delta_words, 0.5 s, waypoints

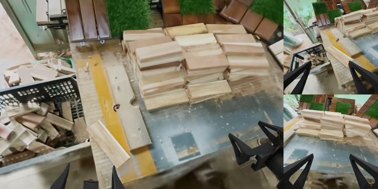R 358 487 148, -29 43 85, 93 -8 36, 99. L -59 484 41, -3 42 91, 99 14 -3, 99. Camera 583, 11 89 45, 99 -12 0

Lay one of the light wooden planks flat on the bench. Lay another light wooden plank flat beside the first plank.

R left 47 down 1 away 32 tipnear 4 ccw 18 tipright 15 close 36 L right 2 down 10 away 26 tipnear 9 cw 31 tipleft 15 close 28
